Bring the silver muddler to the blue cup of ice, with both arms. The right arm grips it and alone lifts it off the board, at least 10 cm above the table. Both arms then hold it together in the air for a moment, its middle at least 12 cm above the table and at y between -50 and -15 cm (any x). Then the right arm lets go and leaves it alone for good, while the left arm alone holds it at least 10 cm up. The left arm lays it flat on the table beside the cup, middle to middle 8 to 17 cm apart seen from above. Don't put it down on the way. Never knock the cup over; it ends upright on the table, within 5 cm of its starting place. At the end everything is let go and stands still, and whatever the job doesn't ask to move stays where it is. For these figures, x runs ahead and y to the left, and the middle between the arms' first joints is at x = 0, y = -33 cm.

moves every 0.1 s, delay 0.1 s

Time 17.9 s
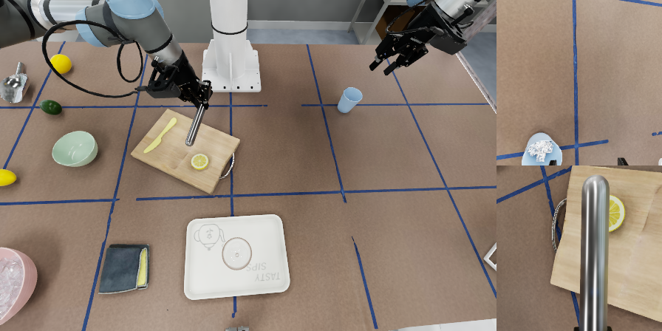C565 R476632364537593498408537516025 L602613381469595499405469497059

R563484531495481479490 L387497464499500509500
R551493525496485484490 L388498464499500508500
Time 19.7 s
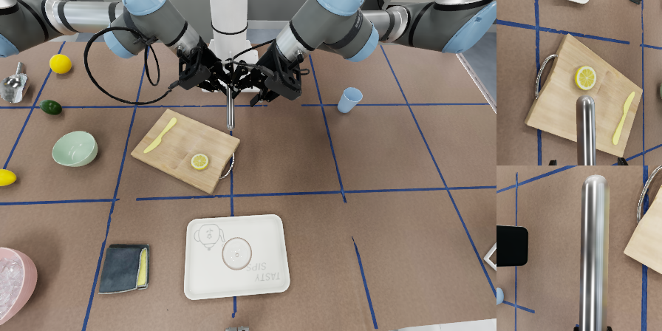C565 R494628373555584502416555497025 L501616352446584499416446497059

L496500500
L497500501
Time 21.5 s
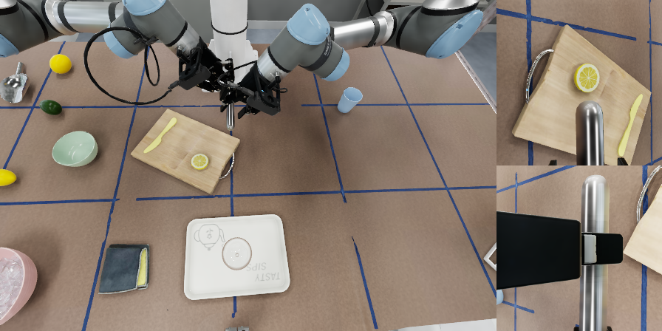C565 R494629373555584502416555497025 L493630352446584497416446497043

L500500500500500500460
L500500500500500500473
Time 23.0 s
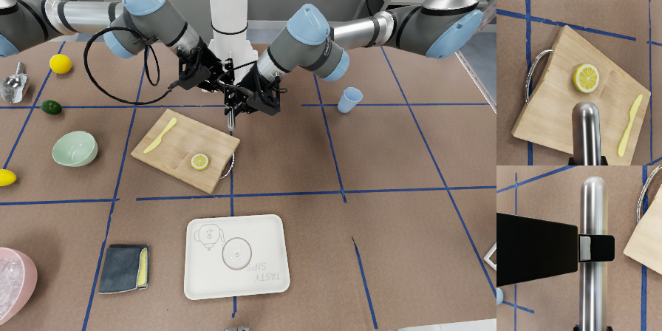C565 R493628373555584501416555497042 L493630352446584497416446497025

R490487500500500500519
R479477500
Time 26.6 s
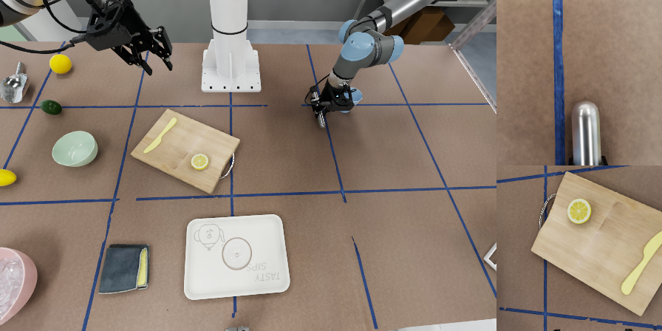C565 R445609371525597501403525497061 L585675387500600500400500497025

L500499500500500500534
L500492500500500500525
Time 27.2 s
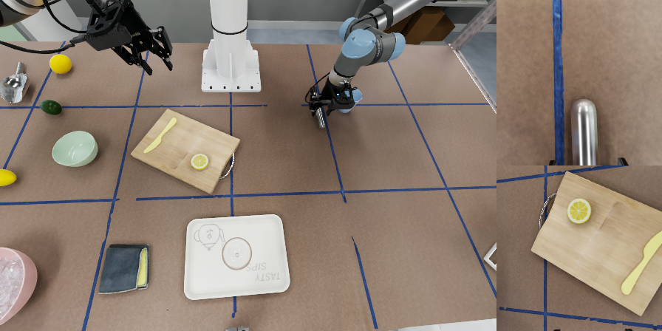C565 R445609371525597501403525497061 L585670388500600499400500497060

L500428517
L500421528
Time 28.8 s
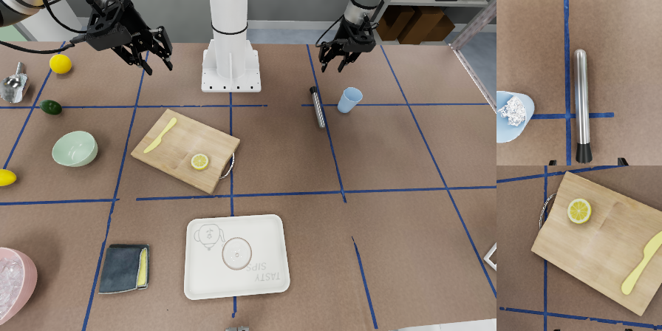C565 R445609371525597501403525497061 L584635407500600499400500497060

hold
hold
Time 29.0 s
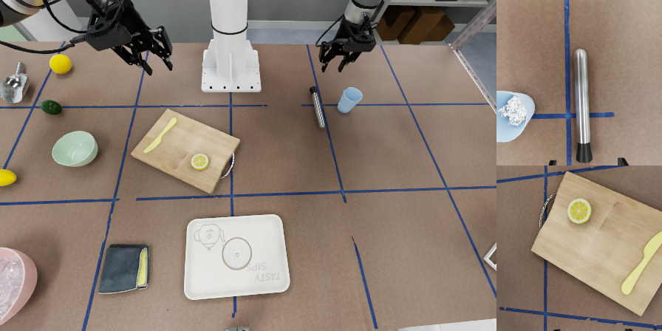C565 R445609371525597501403525497061 L585634407500600500400500497060

hold
hold
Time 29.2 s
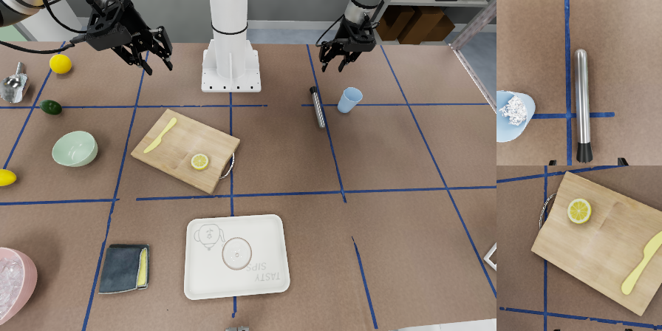C565 R445609371525597501403525497061 L585634407500600500400500497060

hold
hold
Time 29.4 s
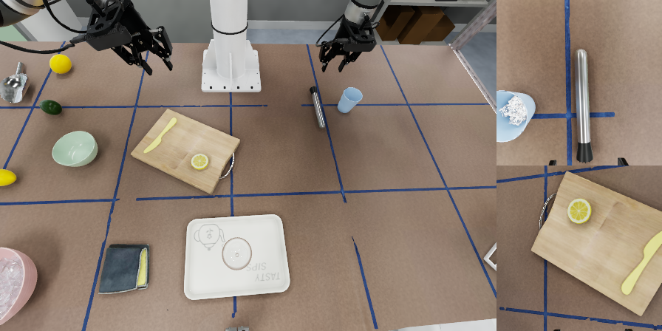C565 R445609371525597501403525497061 L585634407500600500400500497060

hold
hold
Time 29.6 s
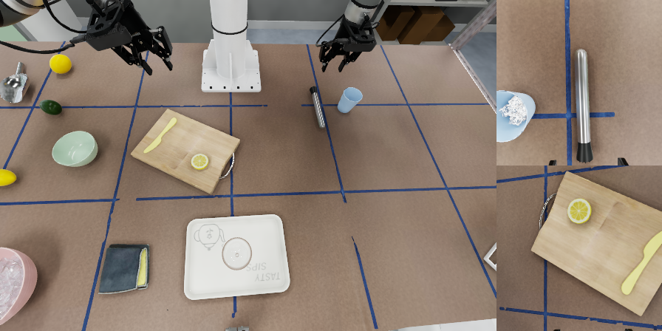C565 R445609371525597501403525497061 L585634407500600500400500497060

done
